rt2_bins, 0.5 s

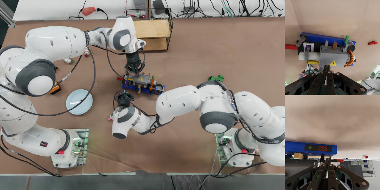R 317 167 72, 87 2 -49, -3 100 -1, 0. L 387 81 171, -45 -13 -88, 0 -99 15, 0. Camera -57 34 1055, 33 2 -94, -1 -100 -2

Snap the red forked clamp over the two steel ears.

0 128 128 128 128 127 127 254 128 128 122 128 128 128 254
